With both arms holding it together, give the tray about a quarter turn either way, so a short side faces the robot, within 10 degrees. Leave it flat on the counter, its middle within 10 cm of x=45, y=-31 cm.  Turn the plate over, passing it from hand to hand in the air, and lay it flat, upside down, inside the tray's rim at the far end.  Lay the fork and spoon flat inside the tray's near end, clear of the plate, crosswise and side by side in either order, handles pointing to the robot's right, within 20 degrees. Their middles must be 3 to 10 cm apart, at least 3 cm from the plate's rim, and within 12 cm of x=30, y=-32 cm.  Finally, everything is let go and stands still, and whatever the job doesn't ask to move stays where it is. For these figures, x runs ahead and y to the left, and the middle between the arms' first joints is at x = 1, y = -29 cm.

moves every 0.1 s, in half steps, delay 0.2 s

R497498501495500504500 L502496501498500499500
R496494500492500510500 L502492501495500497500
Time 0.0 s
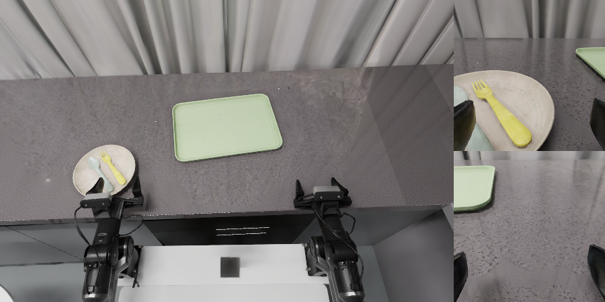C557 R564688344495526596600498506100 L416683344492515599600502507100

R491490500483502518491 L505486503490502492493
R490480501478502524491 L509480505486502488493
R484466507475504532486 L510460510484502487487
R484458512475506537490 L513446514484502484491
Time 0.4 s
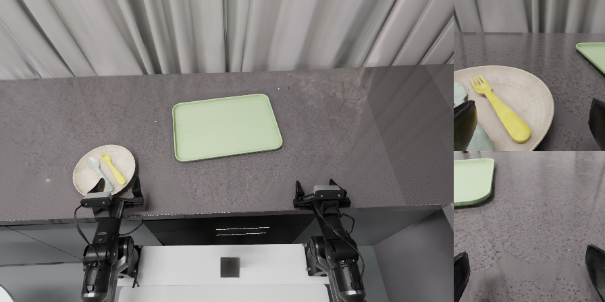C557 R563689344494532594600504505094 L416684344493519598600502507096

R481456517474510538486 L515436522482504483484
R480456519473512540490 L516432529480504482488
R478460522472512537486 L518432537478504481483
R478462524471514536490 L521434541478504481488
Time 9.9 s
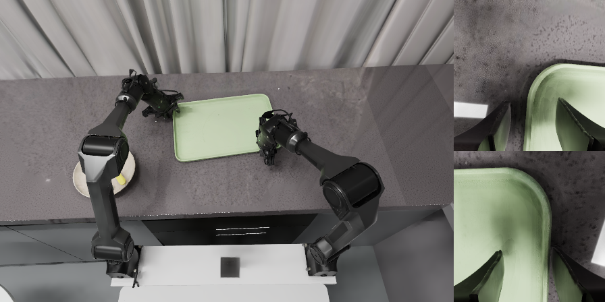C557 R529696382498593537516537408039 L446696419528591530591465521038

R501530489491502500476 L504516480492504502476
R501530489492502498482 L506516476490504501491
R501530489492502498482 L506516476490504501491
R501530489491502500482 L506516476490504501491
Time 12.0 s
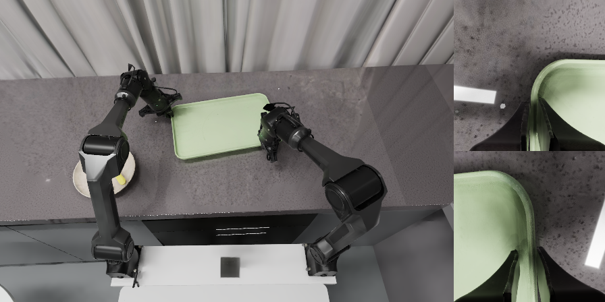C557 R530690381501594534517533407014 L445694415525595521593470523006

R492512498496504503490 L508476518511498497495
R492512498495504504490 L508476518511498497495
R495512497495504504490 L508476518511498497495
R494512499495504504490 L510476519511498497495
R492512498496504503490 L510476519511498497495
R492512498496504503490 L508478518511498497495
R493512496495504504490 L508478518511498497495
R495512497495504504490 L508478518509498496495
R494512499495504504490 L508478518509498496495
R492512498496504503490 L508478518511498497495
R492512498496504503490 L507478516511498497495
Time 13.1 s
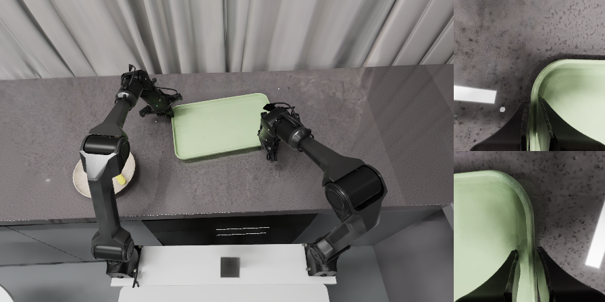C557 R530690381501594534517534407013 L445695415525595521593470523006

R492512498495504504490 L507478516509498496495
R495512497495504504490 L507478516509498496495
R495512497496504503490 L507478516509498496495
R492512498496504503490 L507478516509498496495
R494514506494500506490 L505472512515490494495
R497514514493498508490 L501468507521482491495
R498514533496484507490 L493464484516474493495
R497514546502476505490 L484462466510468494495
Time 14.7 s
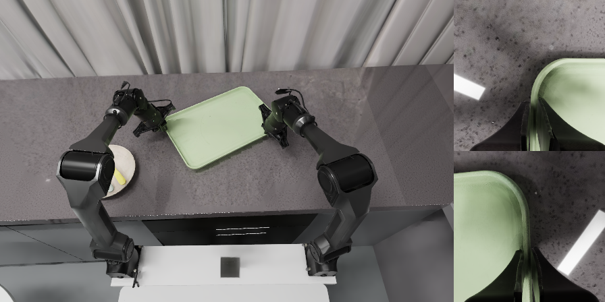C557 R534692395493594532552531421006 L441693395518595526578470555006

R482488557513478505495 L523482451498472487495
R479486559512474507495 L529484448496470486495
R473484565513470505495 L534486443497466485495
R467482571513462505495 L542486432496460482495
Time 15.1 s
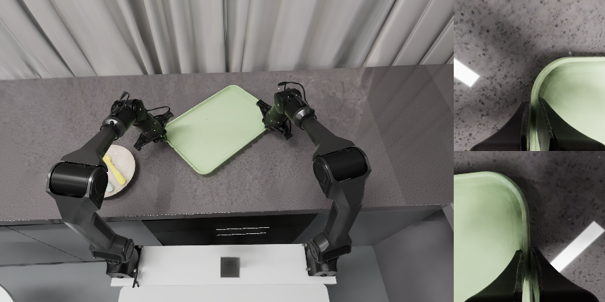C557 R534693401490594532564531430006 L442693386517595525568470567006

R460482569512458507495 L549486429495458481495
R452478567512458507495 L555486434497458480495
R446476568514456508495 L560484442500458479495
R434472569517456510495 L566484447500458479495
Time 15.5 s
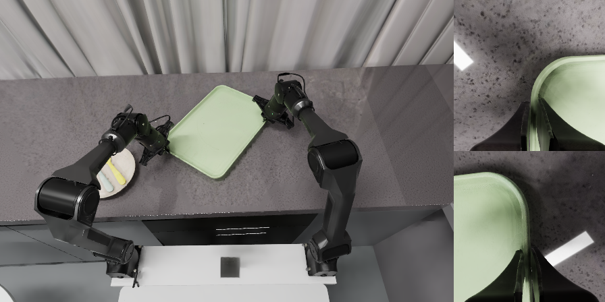C557 R532693411485594530582529450006 L448693371517596524548471583005

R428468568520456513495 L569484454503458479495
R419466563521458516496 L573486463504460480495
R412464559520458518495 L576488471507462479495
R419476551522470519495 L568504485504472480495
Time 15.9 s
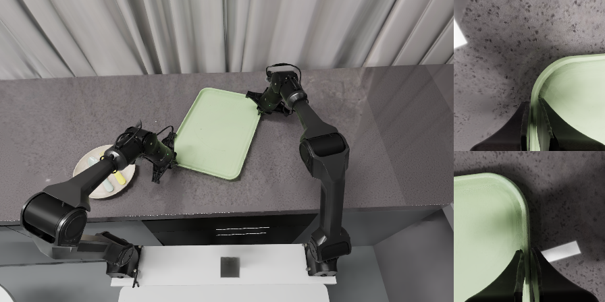C557 R527694419479594529591529472006 L455693361517595525527471592005

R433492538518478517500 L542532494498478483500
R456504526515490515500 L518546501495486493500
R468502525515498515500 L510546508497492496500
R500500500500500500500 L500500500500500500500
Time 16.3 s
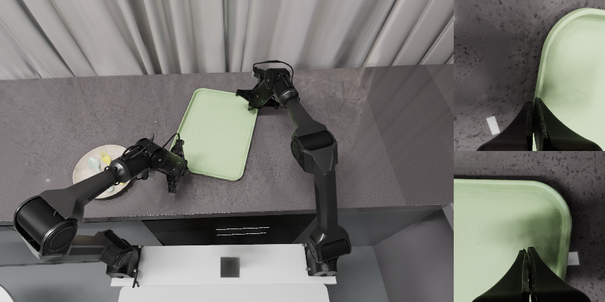C557 R517696426470590531594534492000 L465694355524593529510468594000

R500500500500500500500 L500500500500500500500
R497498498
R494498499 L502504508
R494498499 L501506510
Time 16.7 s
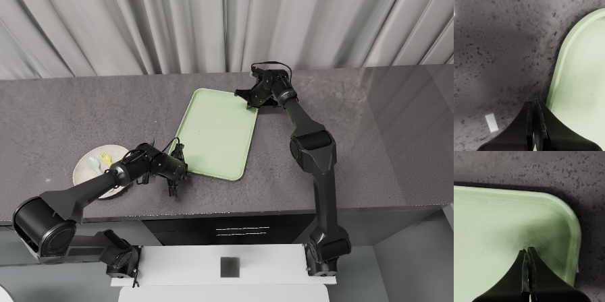C557 R517696428470590533594534494000 L465695354525593528509469594000

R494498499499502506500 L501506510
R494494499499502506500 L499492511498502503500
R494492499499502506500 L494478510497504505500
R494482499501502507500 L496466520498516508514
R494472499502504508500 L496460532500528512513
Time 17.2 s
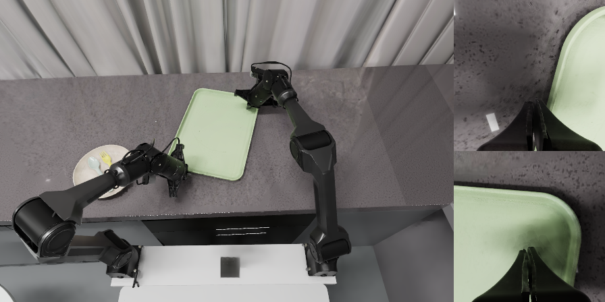C557 R517696428470590533594533494000 L465694353524593527511470595000

R495466493501504507500 L496464541502538513523
R495458488501504507500 L492476544503544515515
R492450482500504509514 L489486544503546515515
R489442478500504509510 L488492546506548515508
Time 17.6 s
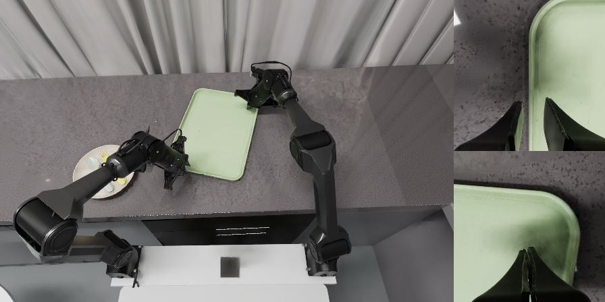C557 R517696427471591531594532493000 L465686356525594524530469590025

R485438469500506512524 L488496546507548513509
R483438461499508511517 L487498548505548512506
R481438455499508513519 L485500547506548510500
R482442449498508512511 L485500547506548510500
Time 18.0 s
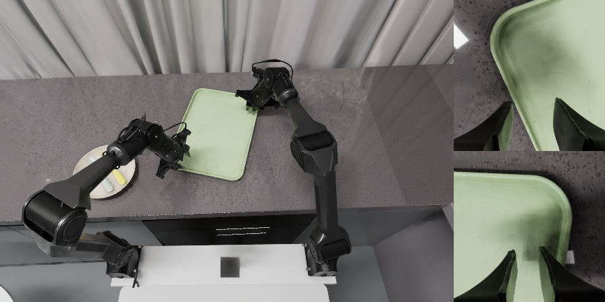C557 R518694423472592528595531491022 L464684361525595520553469579035

R483450445495508513506 L485502549507548508500
R484456443493510512500 L483502548508548507500
R484462443493510512500 L483504548508548507500
R484468443493510512500 L481504547509550505500
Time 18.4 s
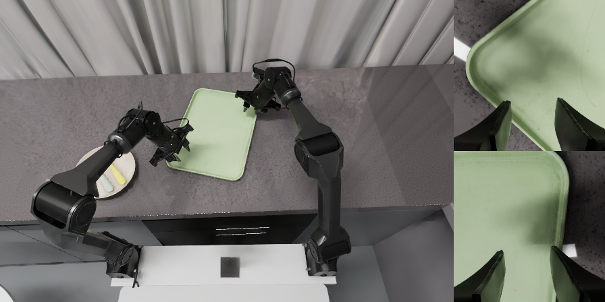C557 R518688415472593525594532487037 L462684367527595517576469557037

R484474443493508512500 L481504547510548503500
R484478446493508512500 L478504547511548504500
R486480451494508510500 L477506546512548502500
R486482456496510511500 L477506546512548502500
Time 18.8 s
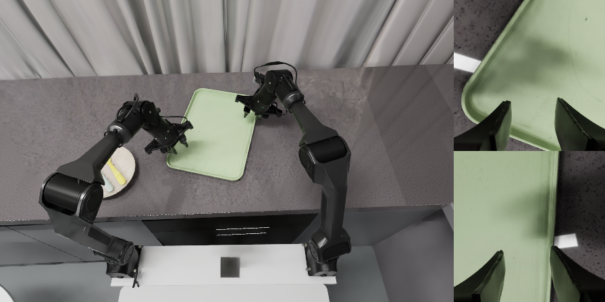C557 R518687406473594521593531482037 L459684373529595514589468531037

R485482462498508512500 L477506546513548501500
R485484469498508512500 L476504544513546498500
R483484481500506512500 L482502533508532498500
R482486488500506512500 L484502530508526498500
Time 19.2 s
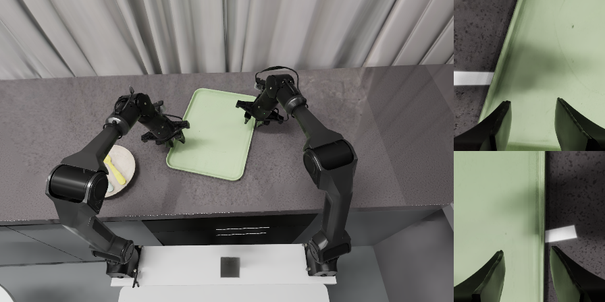C557 R518687400474595518593530479037 L456685378531594513594468507037

R481486489500506512500 L485502528508522498500
R483486490500506512500 L485500526508522498500
R482484492502506513500 L487500523505516496500
R482484492502506513500 L491498520503512495500
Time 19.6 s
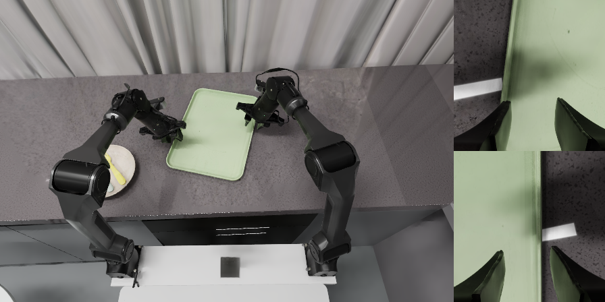C557 R519687398474595518593530478037 L453686382533593512594468489037

R482486492500506512500 L492498518503510495500
R482486499503506511500 L493498517504504497500
R484484507505506512500 L495498518505500498500
R485484510507504513500 L495496518505496498500
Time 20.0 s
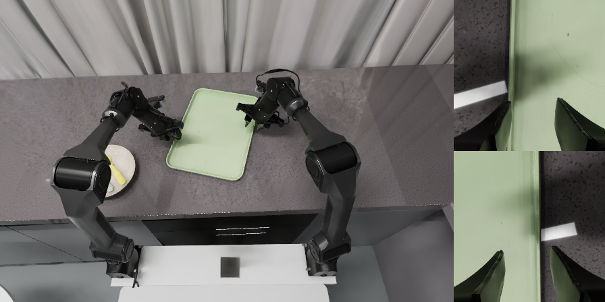C557 R518687397474595518593530478037 L452686384535593512592468479037

R484484507505504512500 L495496518504496497500
R484486505505504512500 L494496515
R485486503503504511500 L495498513
R483486502503504511500 L496498511
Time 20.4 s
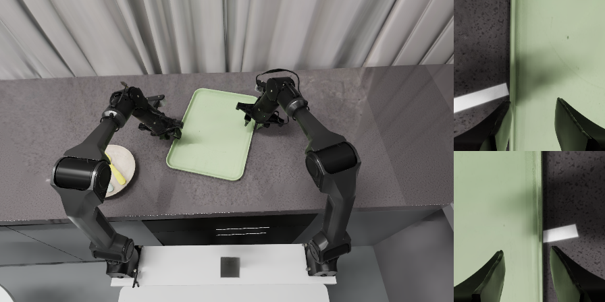C557 R518687398473594519593531478037 L452686385535593513592468479037

R484486500503504511500 L496498511
R484486500503504511500 L495498513
R484486500503504511500 L495498513
R484486500503504511500 L495496513
R484486500501504510500 L495496513
R487488499501504510500 L496498511
R489492499501502507500 L496498511
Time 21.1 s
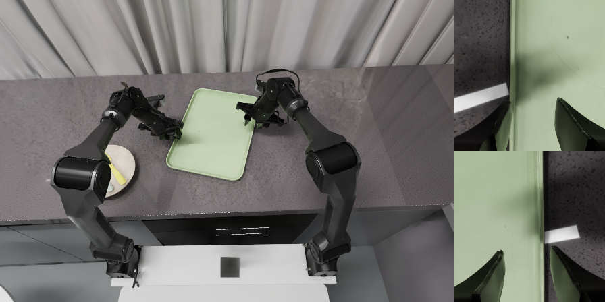C557 R518686398472594520592532478037 L452686385535593513592468479037

R491492500502502505500 L496498511
R493492501 L495496513
R493494501 L495498513
R493494501 L496498511
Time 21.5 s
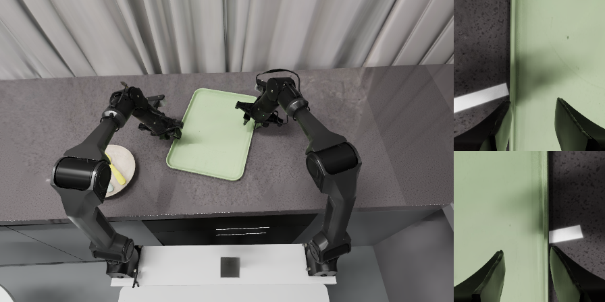C557 R517686398471593520592533478037 L452686385535593513593468479037

R493494501 L496496511
R493494501 L496496511
R493494501 L497496510
R494494499 L497498510
R497496498 L497498510
L497496510
L497496510
L497498510
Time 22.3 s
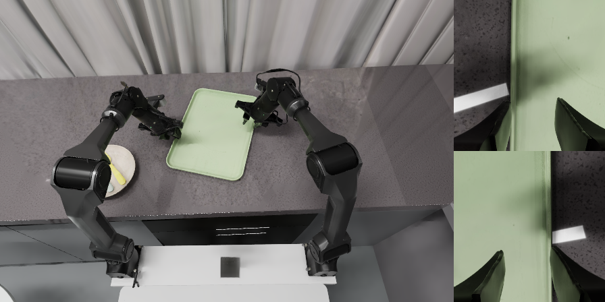C557 R517685398470593521591535477037 L452686385535593513593468479037

L497498510
L498496508
L496494503
L496492503
L496492503
L496492503
L496492503
L496494503
L497494501
L499496502
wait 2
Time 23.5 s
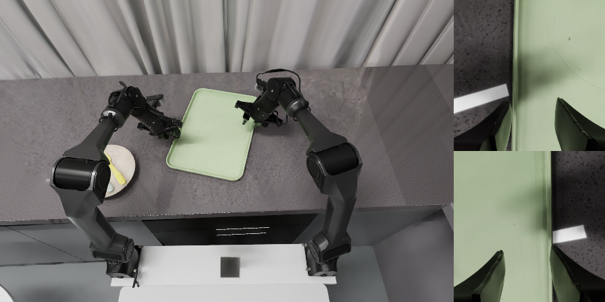C557 R516685398470593521591535477037 L451686385535593514593468480037

R502500501
R503500502500498496500
R506502501
R506502501
R505502503
R503502502
R504500500
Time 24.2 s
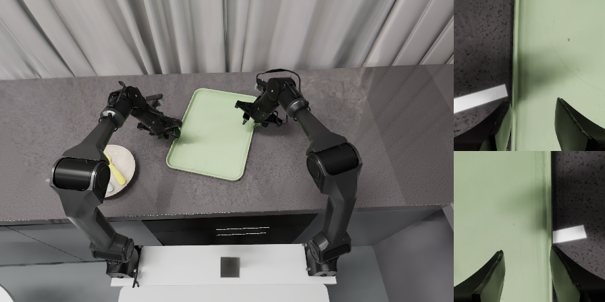C557 R516685398470593521591535477037 L451685385536592514592467480037

R506502501
R505502503
R505502503
R503502502
R504502500
R506502501
R505502503
R505502503
R506502501
R506502501
R508516507503498495500 L495518504
R511532513506498494500 L491534509499500497500
R510556510503496495500 L490556510
R510572508501496494500 L491576509
R504572505501494494500 L495576504
R498570503500496496500 L500568500497500501500
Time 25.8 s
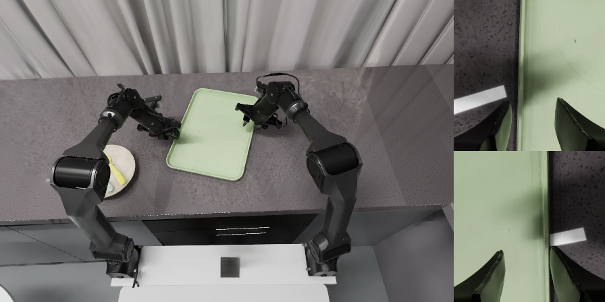C557 R517690399470593523591535478037 L450691386537592514592466480037

R493560501 L504556497
R491552500 L507548495497502501500
R498538495496496495500 L501544489494502503500
R509534489492496493500 L498538483491504504500
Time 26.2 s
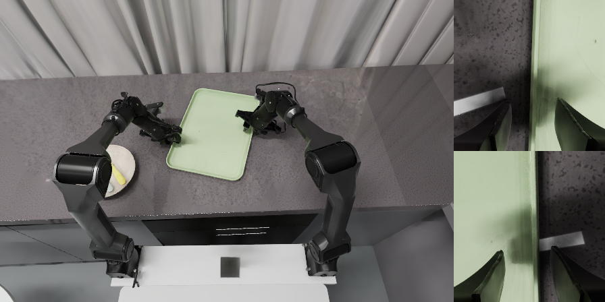C557 R517696400471592525591534478037 L450696387538591515592465480037

R509534487490496494492 L497540480490502506492
R509534487490496494492 L497540480490502506492
R508534486490496494484 L499540481488502505484
R505534487490496494484 L500538479489504503484
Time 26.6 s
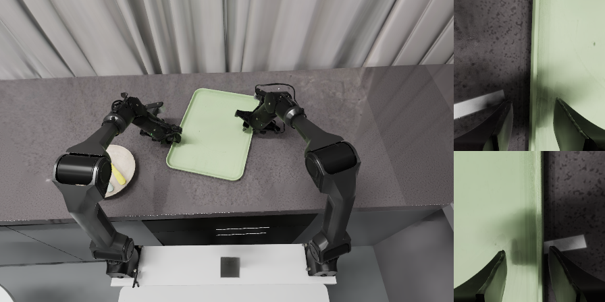C557 R517697400471592526591535479032 L450696387538591517592466479033

R505532487490496494485 L502536480489504503484
R506530490491496495487 L502534480489504503488
R506530490492496493488 L502532480489502503491
R508530490490496492492 L501530482491502504493
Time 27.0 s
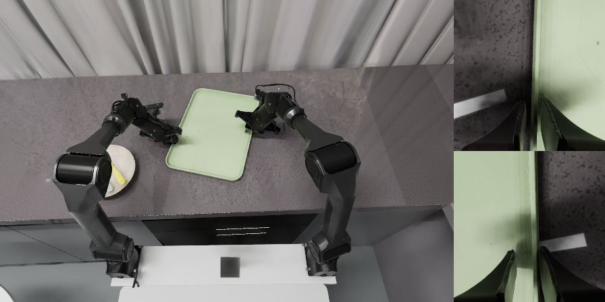C557 R517697400470592525591536478019 L450697387537591516592466480008

R508530490490496492492 L501530482491502504495
R508530490492496493492 L501530482491504504495
R508530490492496493490 L501530482491504504493
R508530490492496493490 L501530482491504504493
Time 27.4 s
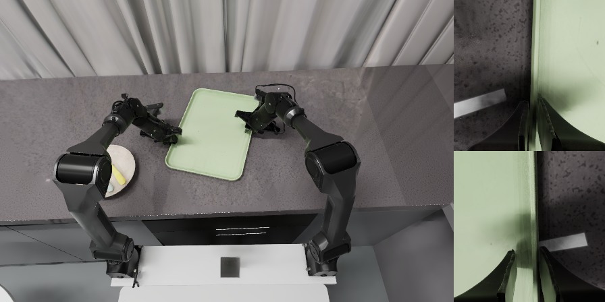C557 R517697400470592525591536478018 L450697387537591516592466480008

R508530490492496493490 L501530482491502504493
R508530490490496492490 L501530482491502504493
R511514488490492494490 L506520473491500504493
R515498485490488494490 L510510465490498506493
R519496486490482494490 L520506461493490505493
R522496489489478496490 L525502463498484503493
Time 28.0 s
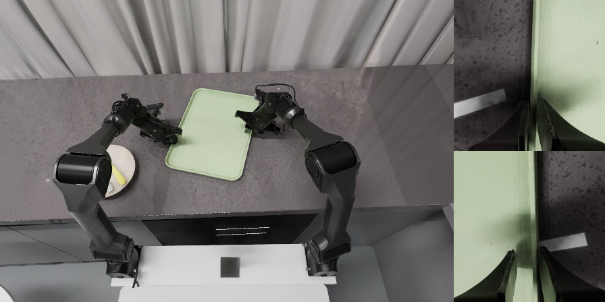C557 R517697400470592524591535479018 L450697386537592516592466480008

R523498492490474497490 L531504460498480503493
R523502496492472498490 L533504457499478502493
R523502496494472499490 L536504456499476502493
R520502497496470500490 L538506457502476501493
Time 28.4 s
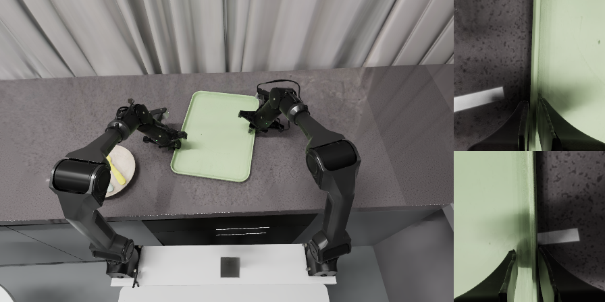C557 R520697399469593519593534486017 L454697381534592518594467488008

R517504498496474500490 L534508464502478501493
R514506496496478500490 L528512470502482501493
R507506499498486499490 L518512480497490501493
R502504501501492498490 L509514484495494502493
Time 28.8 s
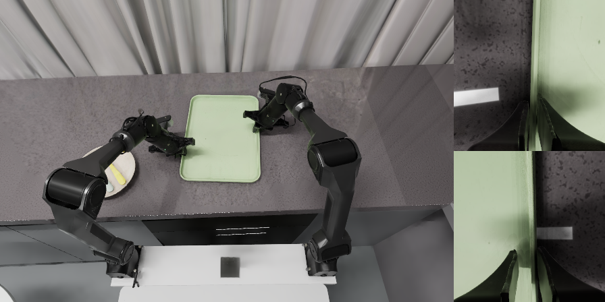C557 R523697400467593514594534497016 L460697374532592522595468499008

R501504498501494498522 L503512490494498503529
R501504498499494497522 L503512490495498502529
R501504498499496497516 L500514491495498502522
R504506497 L493520492493500505505
